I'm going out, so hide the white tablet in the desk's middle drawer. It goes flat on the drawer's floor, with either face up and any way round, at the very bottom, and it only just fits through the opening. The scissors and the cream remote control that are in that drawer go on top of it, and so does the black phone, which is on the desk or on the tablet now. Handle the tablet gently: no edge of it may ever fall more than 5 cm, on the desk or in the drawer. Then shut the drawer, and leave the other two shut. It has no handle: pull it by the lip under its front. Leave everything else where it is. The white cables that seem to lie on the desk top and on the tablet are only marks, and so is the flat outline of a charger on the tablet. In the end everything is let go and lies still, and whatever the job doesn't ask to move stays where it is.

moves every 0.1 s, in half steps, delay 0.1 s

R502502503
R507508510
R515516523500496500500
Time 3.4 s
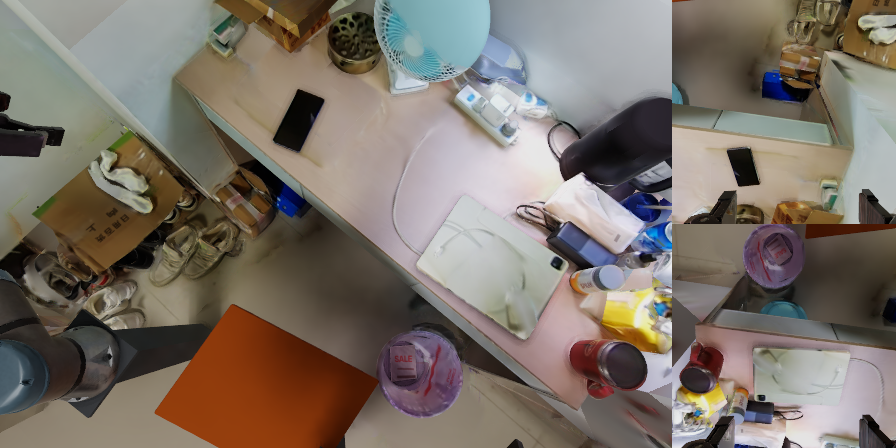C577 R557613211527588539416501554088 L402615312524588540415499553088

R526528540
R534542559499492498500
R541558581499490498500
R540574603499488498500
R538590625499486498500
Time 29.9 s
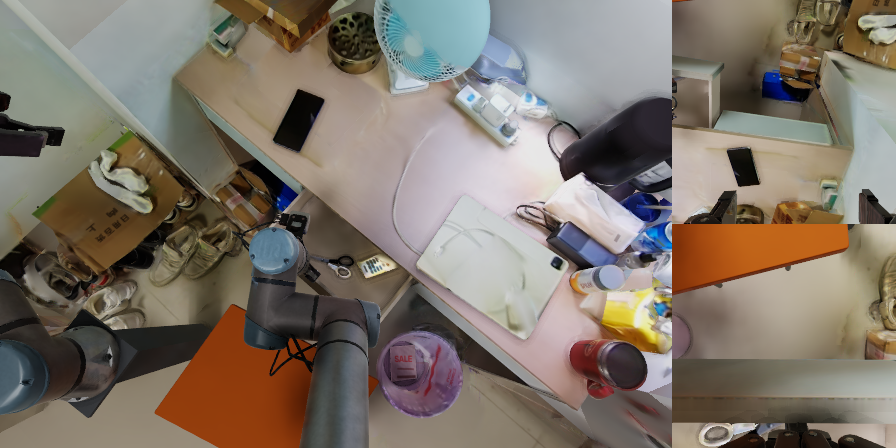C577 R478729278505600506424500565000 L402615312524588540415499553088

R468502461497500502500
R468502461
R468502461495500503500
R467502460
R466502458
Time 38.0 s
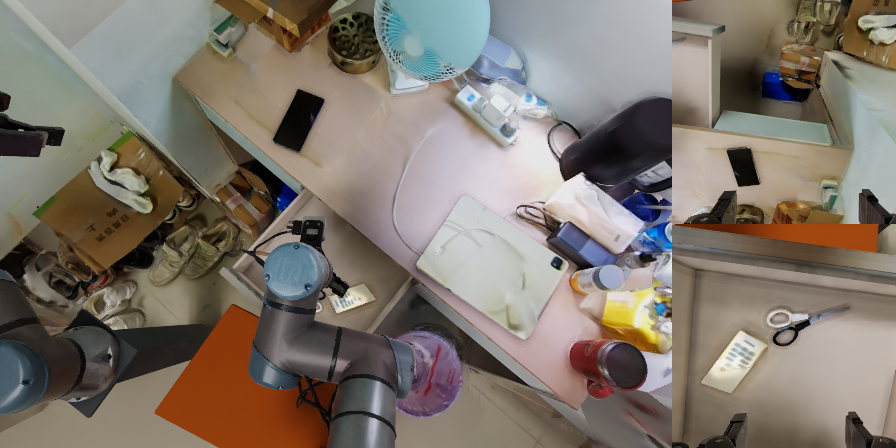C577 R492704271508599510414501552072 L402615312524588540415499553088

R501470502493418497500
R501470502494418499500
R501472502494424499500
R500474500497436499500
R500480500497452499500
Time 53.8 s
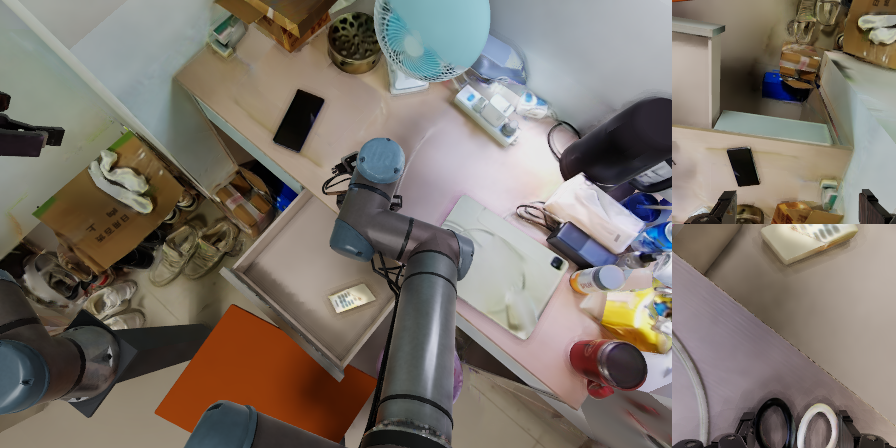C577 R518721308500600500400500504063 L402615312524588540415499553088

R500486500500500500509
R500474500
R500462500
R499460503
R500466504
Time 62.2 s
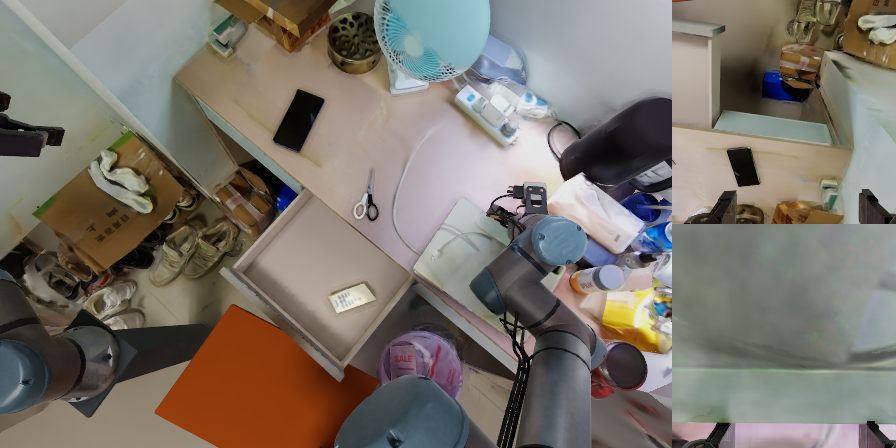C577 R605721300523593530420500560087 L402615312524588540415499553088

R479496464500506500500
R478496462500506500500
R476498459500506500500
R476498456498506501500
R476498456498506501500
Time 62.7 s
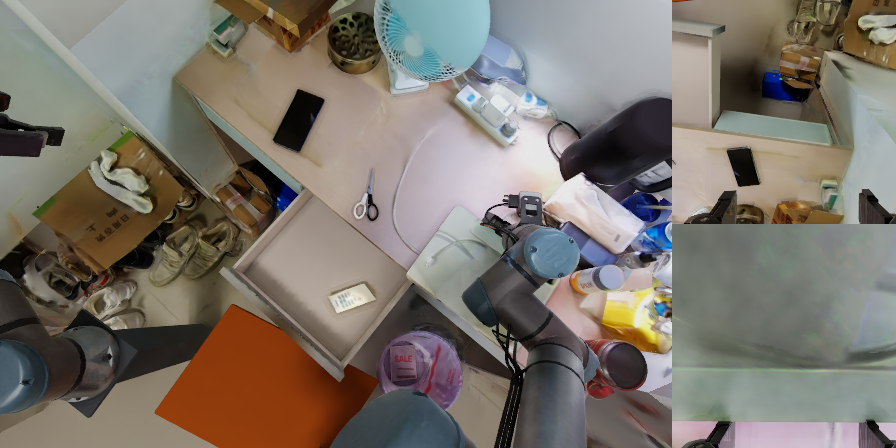C577 R601720294523593530421500562087 L402615312524588540415499553088

R478498459498506501500
R478498462500506500500
R484498472
R485498474
R486498475
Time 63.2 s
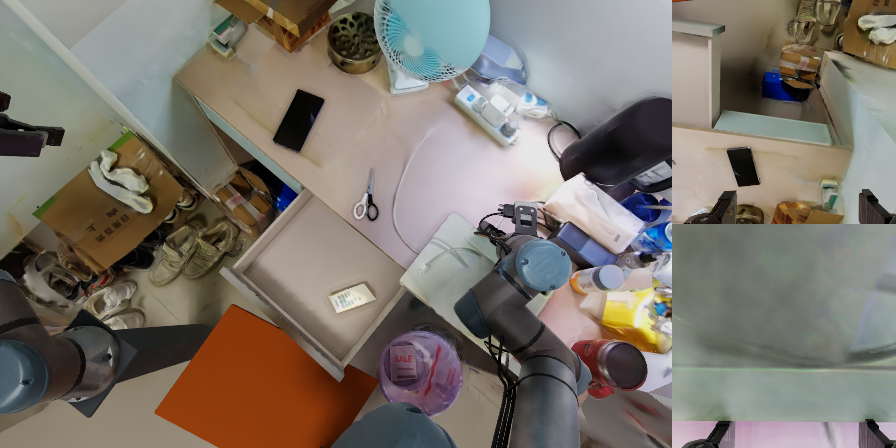C577 R598720290524593529423500564087 L402615312524588540415499553088

R486498475
R489498479500502500500
R493486485
R496476491
R500464496
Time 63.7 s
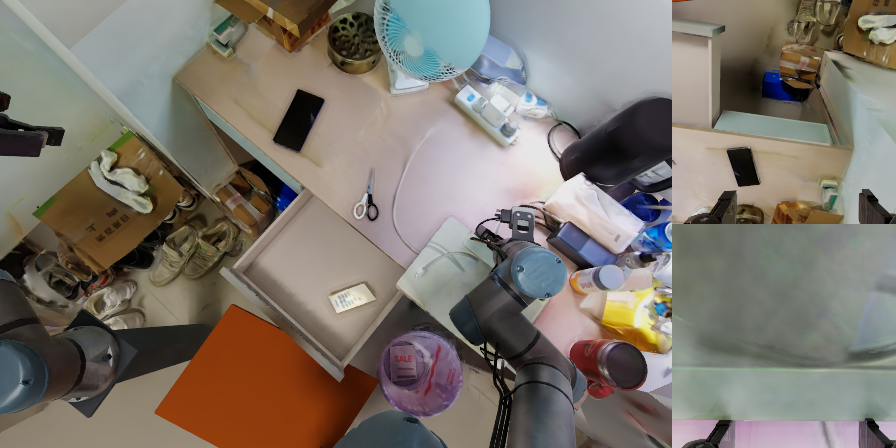C577 R597719287524593529423500564087 L402615312524588540415499553088

R501456497
R502462499
R503470501
R502480499
R502488499
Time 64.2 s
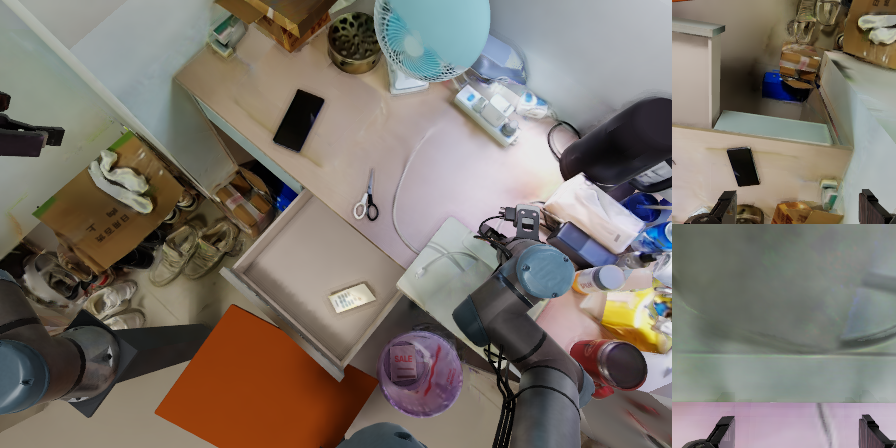C577 R597715287524593529424500564087 L402615312524588540415499553088

R502492499
R502496499
hold
hold
hold
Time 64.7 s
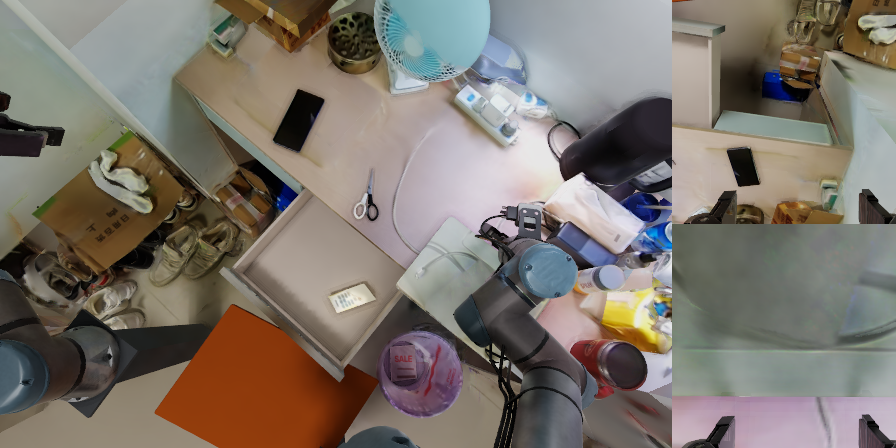C577 R597713287524593529424500565087 L402615312524588540415499553088

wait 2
L509504503
L535514510500504500500
L576532522498508501500
L627558534497514502500
L681588540497520502500
L731622536495526503500
L690604525497522502500
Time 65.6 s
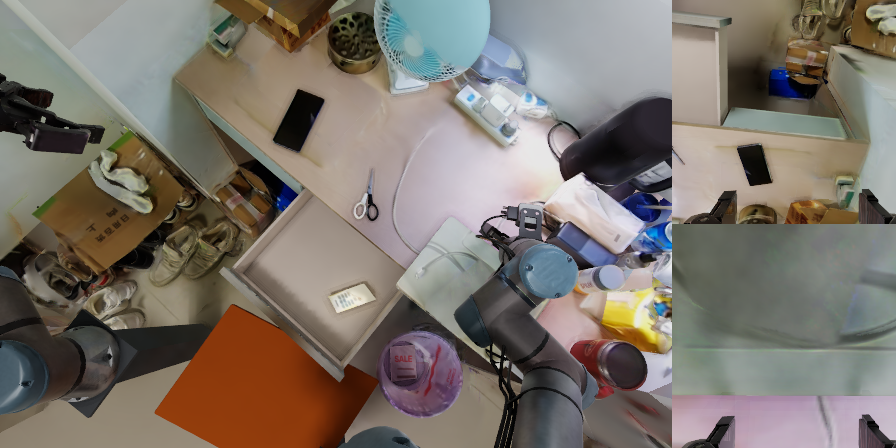C577 R597713287524593529424500565087 L419623316526589538419499559088

L719632511495524503500
L744662490495528503500
L699636488495524503500
L727672465495528503500
L666632466495520503500
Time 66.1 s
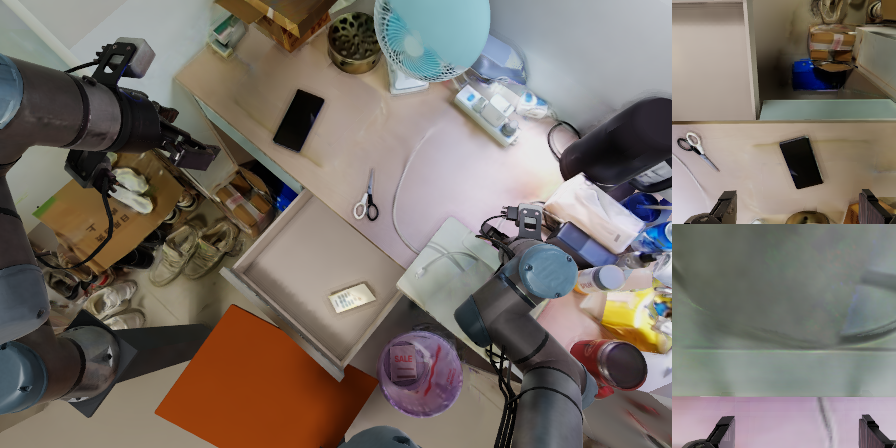C577 R597713287524593529424500565087 L452643317530590532427499569088

L695672440495526503500
L645634449497520502500
L674680418496526505500
L630640432498520504500
L653686401496526505500
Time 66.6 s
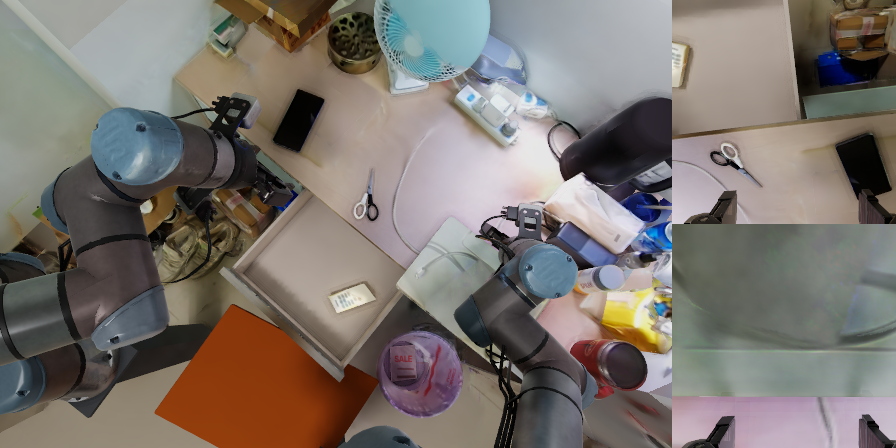C577 R597713287524593529424500565087 L475664310531591527435500576088

L613646420498520504500
L630690387496524505500
L629724357496528505500
L603686379496524505500
L594710355496526505500
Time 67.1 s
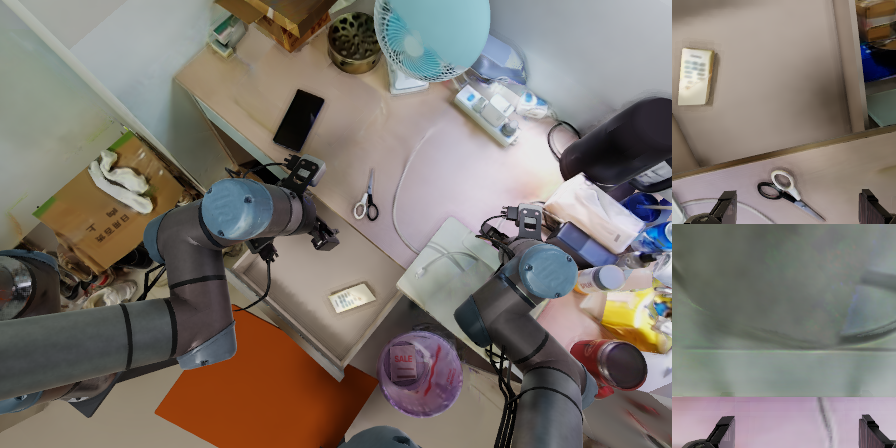C577 R597714287524593529424500565087 L498693293532592521446500584088

L578718345496528505500
L556674373498522504500
L543680365498524504500
L528674367498522504500
L517668372499522506500
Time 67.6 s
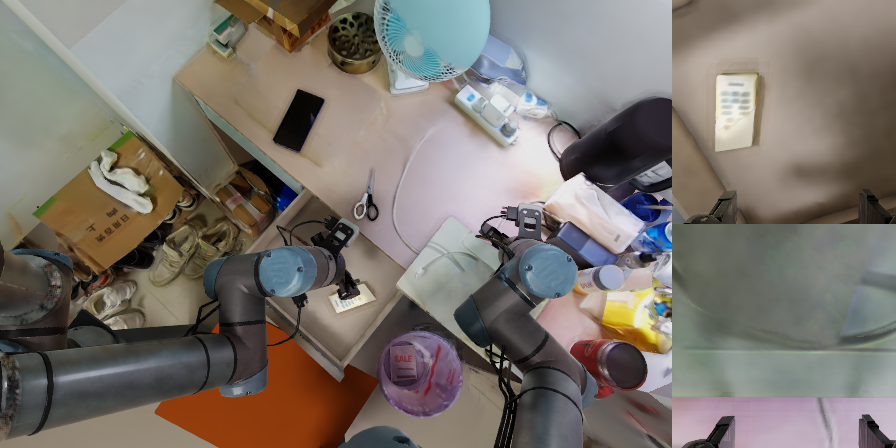C577 R597714287524593529424500565087 L508721273533593515458500591088

L507650386499520506500
L500614412498516504500
L498576442499510503500
L497544466498506501500
L498524482
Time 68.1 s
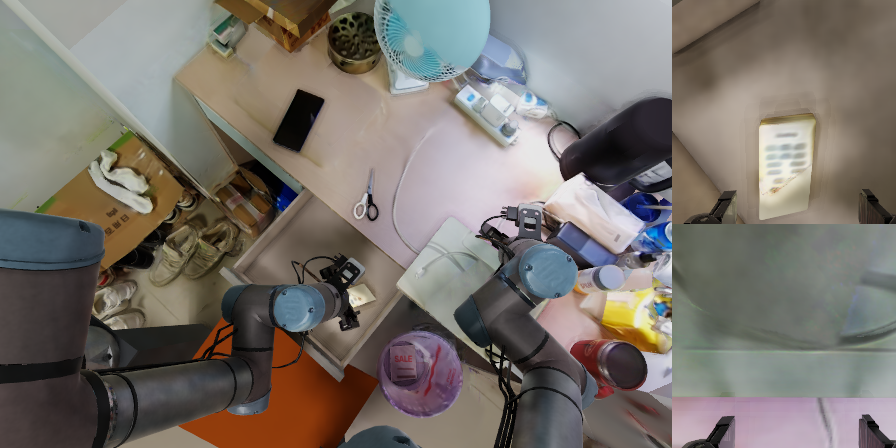C577 R597714287524593529424500565087 L509739259532594512465500594088

L498512489
L498508494
L498504497
hold
hold
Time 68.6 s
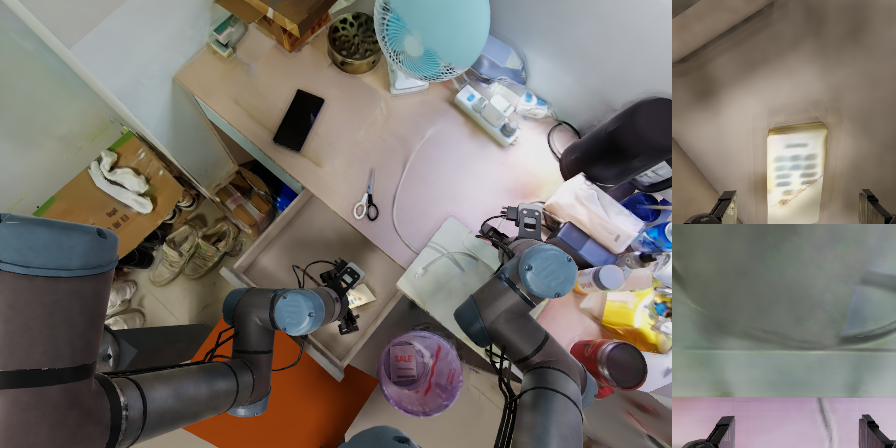C577 R597714287524593529424500565087 L508741258532594512466500594088

hold
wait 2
L501506502500500500485
L500514500500500500485
L500520500500500500485
L502522499
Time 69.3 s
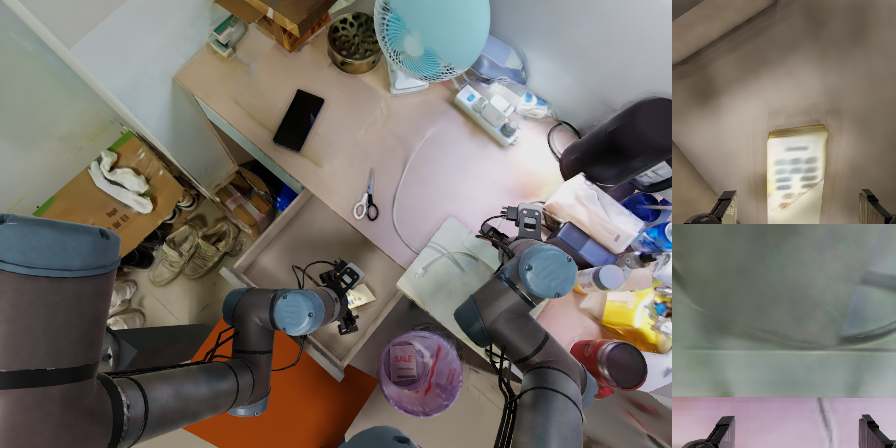C577 R597714287524593529424500565087 L508742258532594511466500594079

L503522501500500500493
L504520500
L504518500
L504516500
L504514500
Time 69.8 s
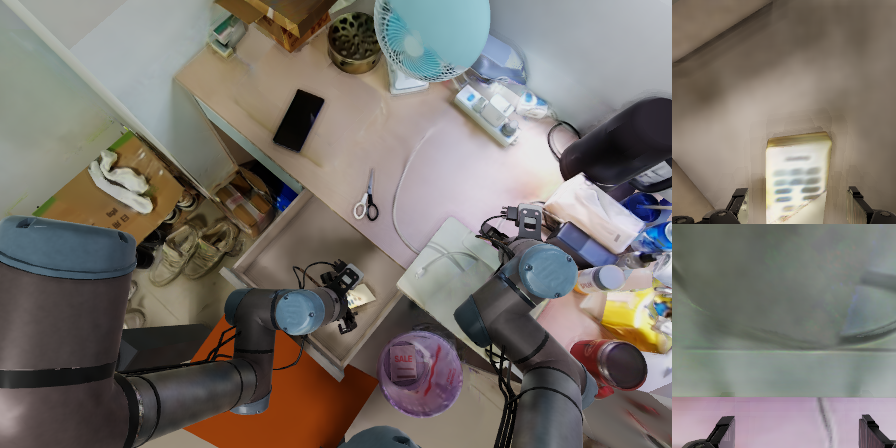C577 R597713287524593529424500565087 L508745258532594511466500594073

L504512500
L504512500
L503510498
L502510499
L502508499
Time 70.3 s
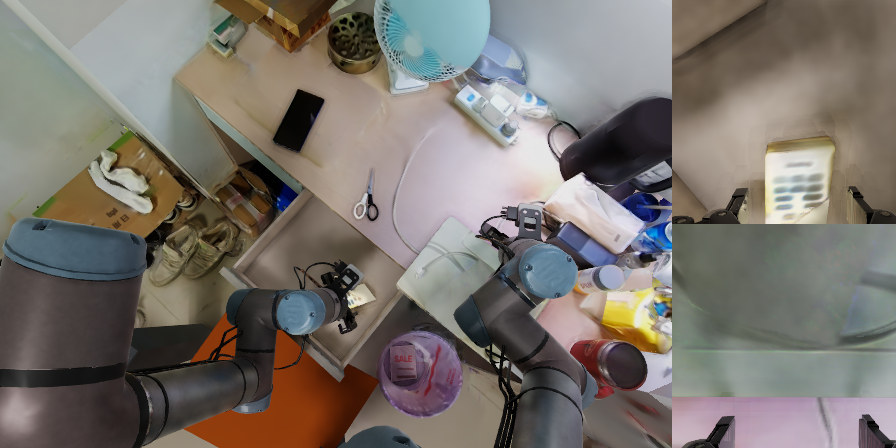C577 R597713287524593529424500565087 L508747258532594511466500594073

L503508501
L503508501
L504508500
L504508500
L504506500
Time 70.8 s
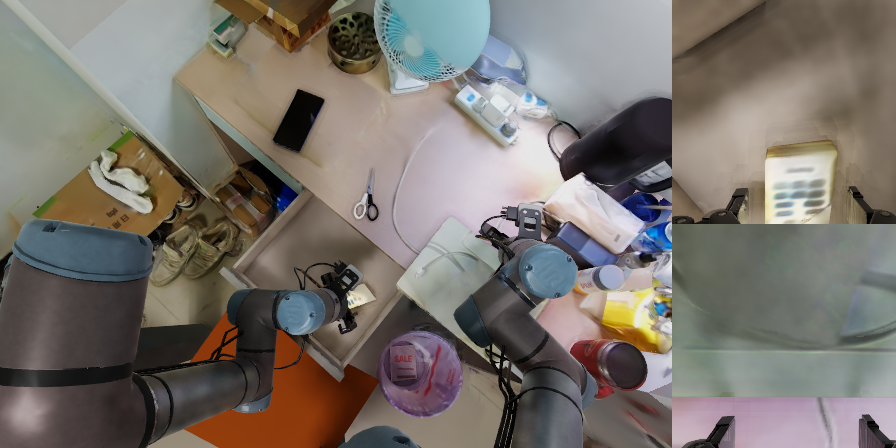C577 R597713287524593529424500565087 L508749258532594511466500594073

L504506500
L503506501
L502508499
L502506499
L503504501
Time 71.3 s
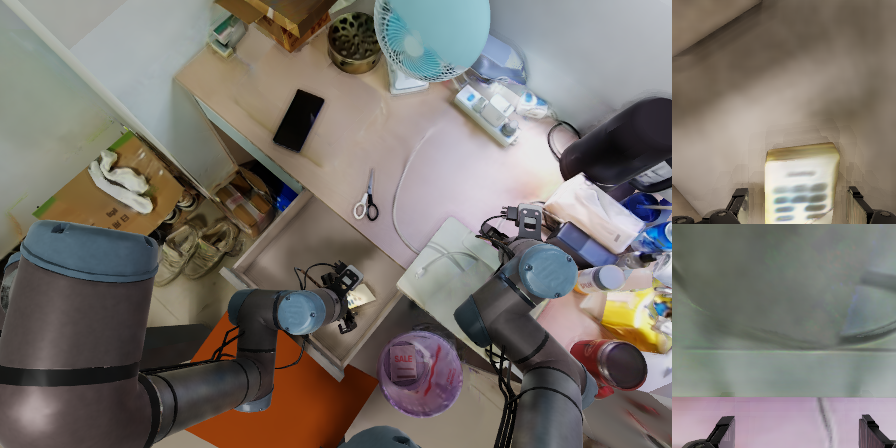C577 R597713287524593529424500565087 L508750258532594511466500594073

hold
hold
hold
hold
L502500499500500500460
L500500500500500500460
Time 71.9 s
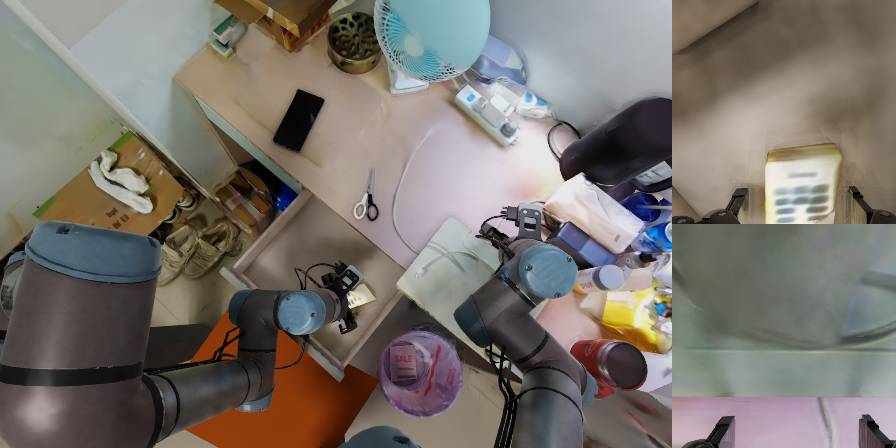C577 R597713287524593529424500565087 L509750257532594511466500594073

L500500500500500500460
hold
L500500500500500500460
L500502500500500500460
L500502500500500500460
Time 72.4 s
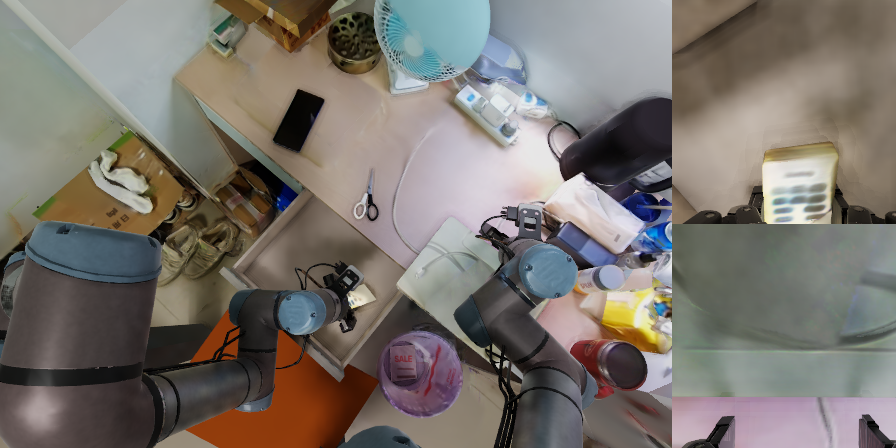C577 R597713287524593529424500565087 L509750257532594511466500594048

L502482503500500500460
L508436516
L513370532
L513302549
L503258560
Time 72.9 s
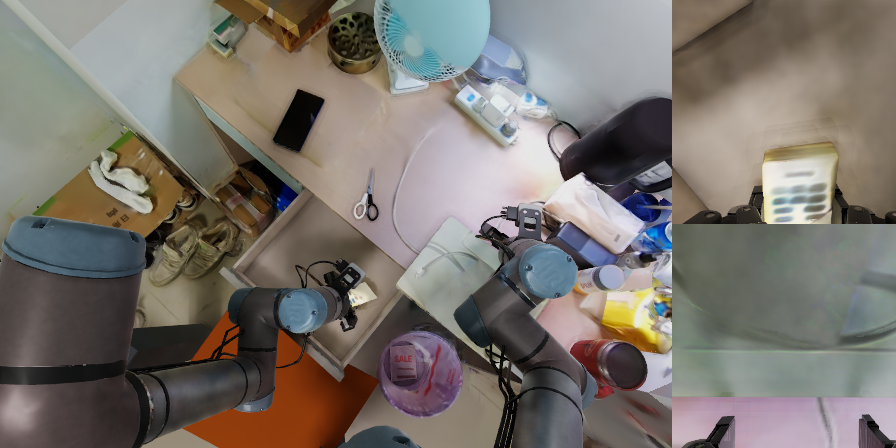C577 R597713287524593529424500565087 L510741260532594511466500594048

L497300550
L484306549
L479346537
L483390525
L488428515
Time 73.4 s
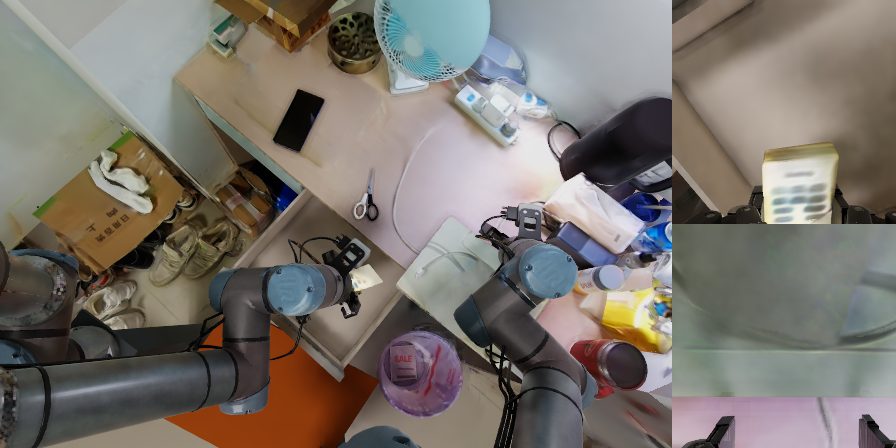C577 R597713287524593529424500565087 L509713267532594511466500594048

L494460509
L498478504
L499490503
hold
hold
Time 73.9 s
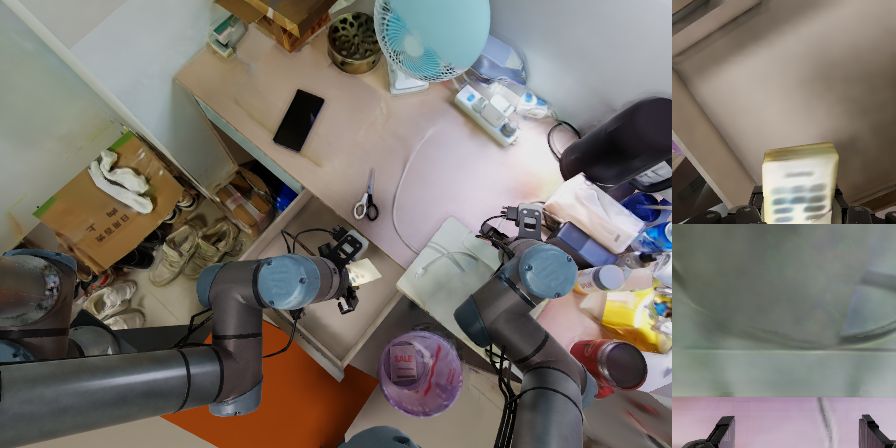C577 R597713287524593529424500565087 L508707268532594511466500594048

L502506499
L502506499
L502506499
L499508498
L499506498
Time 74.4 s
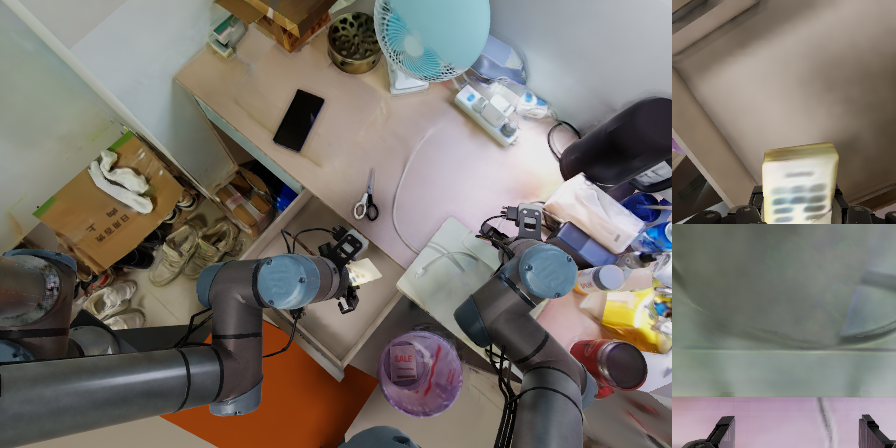C577 R597713287524593529424500565087 L508707268532594511466500594048

hold
hold
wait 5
L496496517
L480492558500492500490
L456488619500482500490
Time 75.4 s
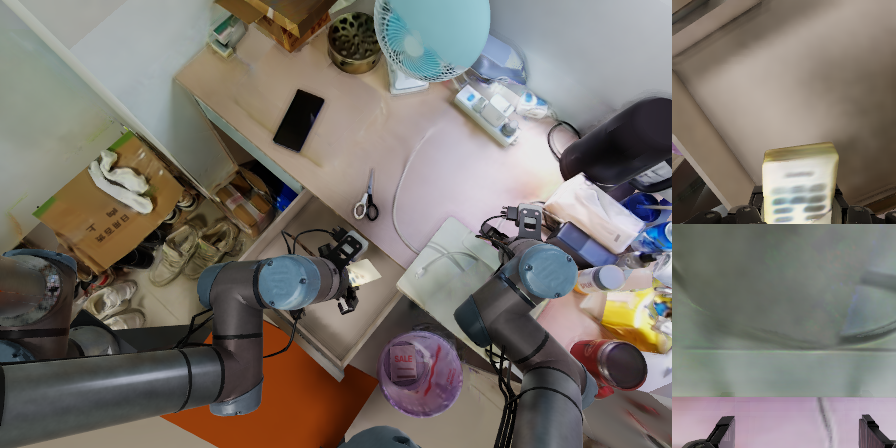C577 R597713287524593529424500565087 L507708268532594511466500594048

L423482686500470500490
L384476747500460500490
L398478707500466500490
L363476734500460500490
L394482671502470499490
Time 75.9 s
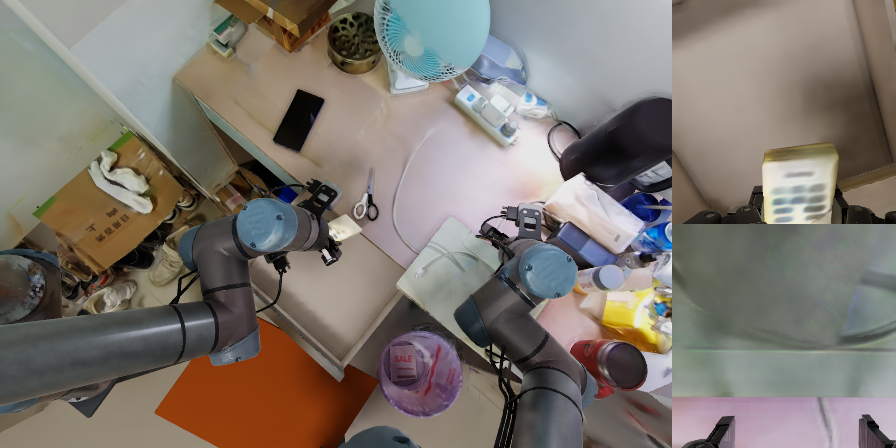C577 R597713287524593529424500565087 L494706297529594516451500587048

L358478700502464499490
L324476717501460497490
L350480676499466498490
L325478682499462498490
L318478671500464500490
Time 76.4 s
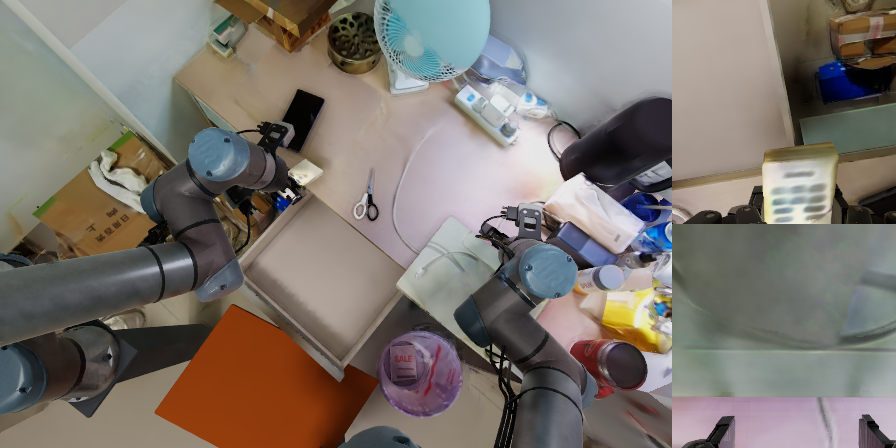C577 R597713287524593529424500565087 L472703326525594522436500576048

L319478655502464499490
L346480623502472499490
L392484584502480499490
L434490550500488500490
L467494526500494500490
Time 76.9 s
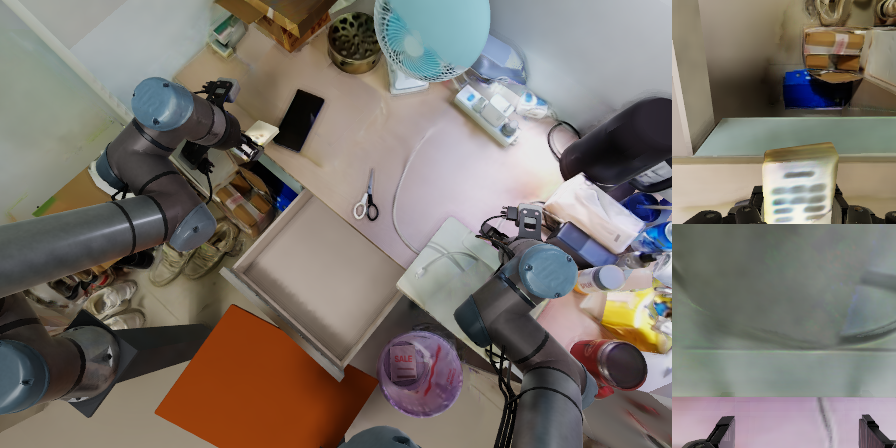C577 R597713287524593529424500565087 L449701345522594526425500566048

L485496514
L495496508
L499496506
L501496502
hold
